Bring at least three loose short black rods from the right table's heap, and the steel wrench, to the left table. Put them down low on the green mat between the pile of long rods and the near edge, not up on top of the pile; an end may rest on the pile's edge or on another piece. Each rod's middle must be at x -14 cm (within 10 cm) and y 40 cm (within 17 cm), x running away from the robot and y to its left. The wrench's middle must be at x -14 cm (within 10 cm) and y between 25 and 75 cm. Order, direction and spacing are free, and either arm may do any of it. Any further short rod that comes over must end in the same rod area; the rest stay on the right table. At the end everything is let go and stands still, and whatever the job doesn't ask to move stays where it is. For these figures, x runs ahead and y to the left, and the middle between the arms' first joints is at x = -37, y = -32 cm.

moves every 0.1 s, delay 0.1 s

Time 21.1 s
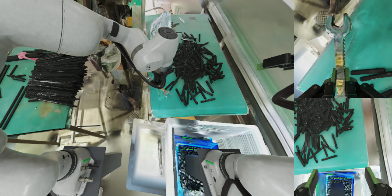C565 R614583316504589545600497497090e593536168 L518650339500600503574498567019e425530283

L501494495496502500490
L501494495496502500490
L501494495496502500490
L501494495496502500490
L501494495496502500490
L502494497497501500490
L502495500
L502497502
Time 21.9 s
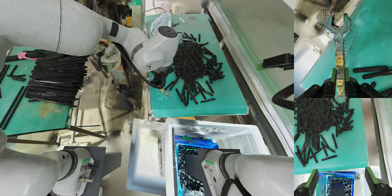C565 R614583316504589545600497497090e593536168 L517649337499600500575500566019e425530283

L502498502
L502499502
L502499502
L502500501
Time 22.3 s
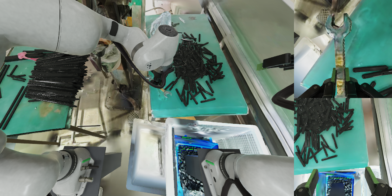C565 R614583316504589545600497497090e593536168 L517648338499600500575500566019e425530282

L502500501
L502500501
L502500501
L502500501
L502500501
L502501500
L502502500
L502502500
L493501498
L484501497
L464499494
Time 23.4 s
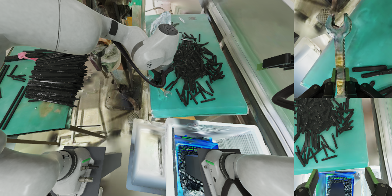C565 R614583316504589545600497497090e593536168 L517648338500600499575501566019e424529282

L446497491
L425494487
L410492484503500500490
L400491482504499500490
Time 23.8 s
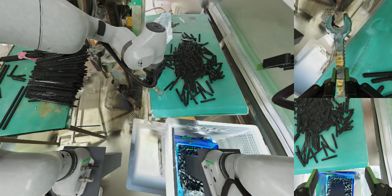C565 R614583316504589545600497497090e593536168 L502647336501600495575503566019e419524275

L394491480505499501490
L392491480507499502490
L392492480507499503490
L393492480508499503490
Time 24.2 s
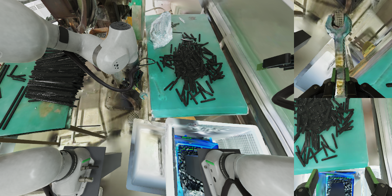C565 R614583316504589545600497497090e593536168 L475645332503600493575502566019e414514257

L393491481508499504490
L394491482508499503490
L395492483507499503490
L397493482507499503490
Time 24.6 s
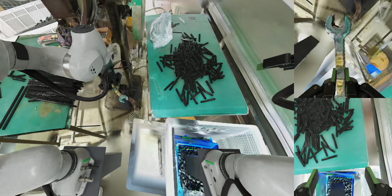C565 R614583316504589545600497497090e593536168 L445643327502600495575502567019e416511237

L399495481506499503490
L401496479505499502490
L402498478504499502490
L403499477503499501490
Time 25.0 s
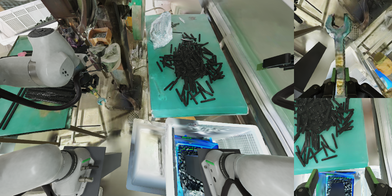C565 R614583316504589545600497497090e593536168 L416642323502600497574500567019e416511226

L404500477503499502490
L403502476502499503490
L403503476502500504490
L403505476502500504490
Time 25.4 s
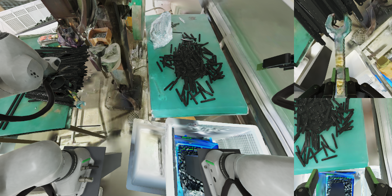C565 R614583316504589545600497497090e593536168 L388642317503600499573499569019e415511223

L404506477502500503490
L405508477501501503490
L405511478
L404512480
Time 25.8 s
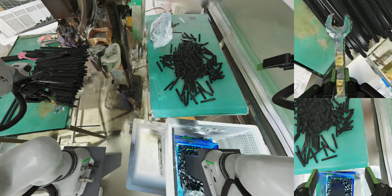C565 R614583316504589545600497497090e593536168 L361642309502600501572498569019e411510226

L403513481
L402516482498500502490
L402519482
L405532482498500502490
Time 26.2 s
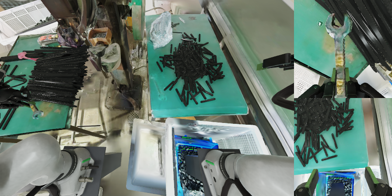C565 R614583316504589545600497497090e593536168 L334643303502600502572497570019e401510234

L408544483497501502490
L428557487497501502490
L446566491497501501490
L468564498
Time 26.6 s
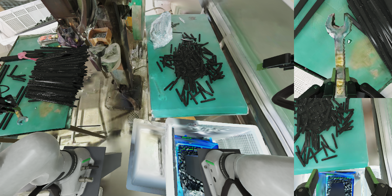C565 R614583316504589545600497497090e593536168 L312654298500600501572499570019e386513246

L481558501
L488545502
L492534502
L494524501
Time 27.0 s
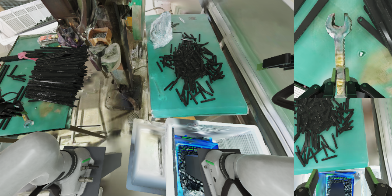C565 R614583316504589545600497497090e593536168 L309669298501600500572499569019e375518256

L495517501
L496512500
L496508500
L497506499
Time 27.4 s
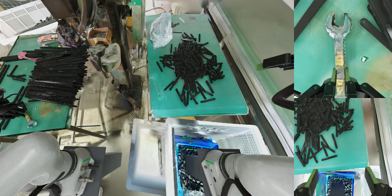C565 R614583316504589545600497497090e593536168 L308672299501600499572499569019e373520258

L497505499
L497505499
L497505499
L497505499
L498505498
L498505498
L499505498
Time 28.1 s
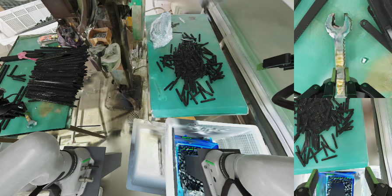C565 R614583316504589545600497497090e593536168 L308672299501600500572500569019e372521259

L499504499
L499503499
L500503499
L500502499
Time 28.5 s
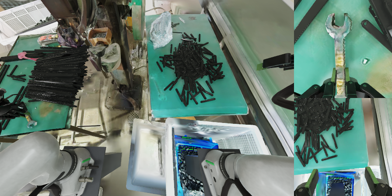C565 R614583316504589545600497497090e593536168 L308673299501600500572500569019e372521259

L500502499
L500502499
L500502499
L500502499
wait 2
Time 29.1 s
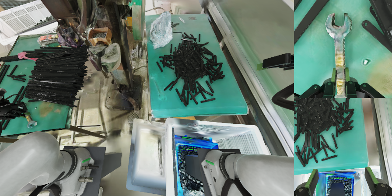C565 R614583316504589545600497497090e593536168 L307673299500600500572500569019e372521259

hold
hold
hold
L501499499500500500514
L501499499500500500513
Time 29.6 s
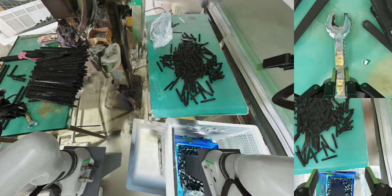C565 R614583316504589545600497497090e593536168 L307673299500600500572500569019e372521259

L501491499500500500513
L502483499500500500505
L503465499
L505449498
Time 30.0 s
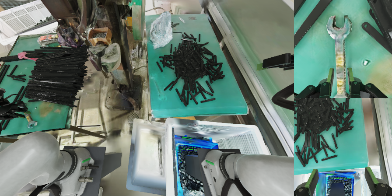C565 R614583316504589545600497497090e593536168 L306671300499600501572500569031e374519257

L521432499499503499500
L535421500498506499500
L561429504497509500500
L581443507497511500500
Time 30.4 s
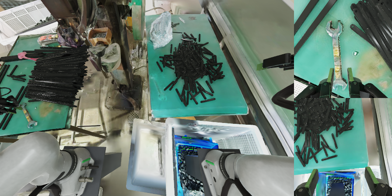C565 R614583316504589545600497497090e593536168 L311652303500600502576498565031e385514248

L596464509497513500500
L602480509497514500500
L602490507497515501500
L600494507497516501500
